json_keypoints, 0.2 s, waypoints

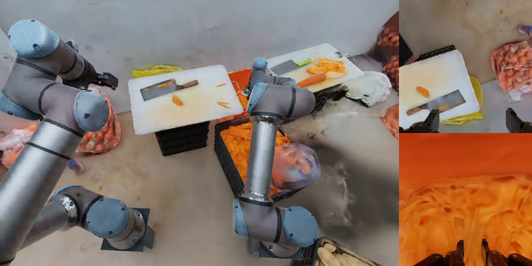R 824 -285 236, 0 0 -100, -95 -31 0, 26. L 381 365 778, 47 1 -89, 1 100 2, 88. Camera -134 13 1310, 54 2 -84, 4 -100 1
{"right": {"points": [824.7, -285.2, 356.0, 846.2, -277.7, 236.0, 802.6, -291.8, 236.0]}, "left": {"points": [325.4, 363.2, 884.4, 381.9, 418.6, 779.4, 380.5, 311.0, 777.0]}}

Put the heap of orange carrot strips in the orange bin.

{"right": {"points": [824.7, -285.9, 351.1, 860.4, -273.6, 231.1, 788.3, -297.2, 231.2]}, "left": {"points": [325.4, 363.2, 884.5, 381.9, 418.6, 779.5, 380.5, 311.0, 777.1]}}
